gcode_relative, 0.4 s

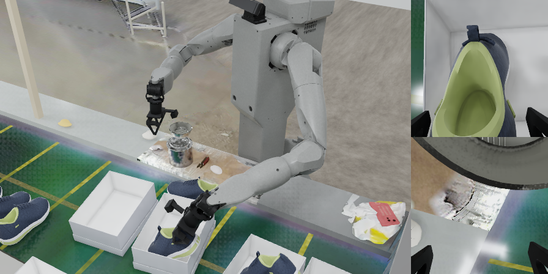R 464 -239 171, 4 2 -100, 68 73 4, 89. L 711 396 154, 30 -43 -86, -81 -58 1, 89. Camera 1258 1398 1351, -45 -69 -56, -84 55 0

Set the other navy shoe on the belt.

T1 G91 G1 X0.0 Y0.0 Z0.0 A0.0 B0.0 C0.0 S88.9
T2 G91 G1 X1.6 Y-3.0 Z-8.2 A0.0 B0.0 C0.0 S89.8
